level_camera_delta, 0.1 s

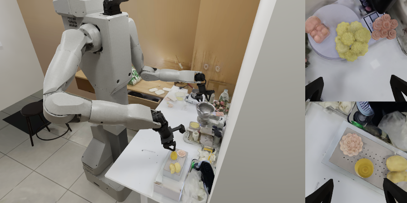R 109 781 715, 43 90 3, 6 0 -100, 66. L 428 867 1257, 25 91 -33, -80 0 -60, 89. Base. Camera 1026, 0 56 83, 100 0 0

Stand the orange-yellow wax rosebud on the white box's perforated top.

R479469513502500500524 L500500500500500500501 B500500500
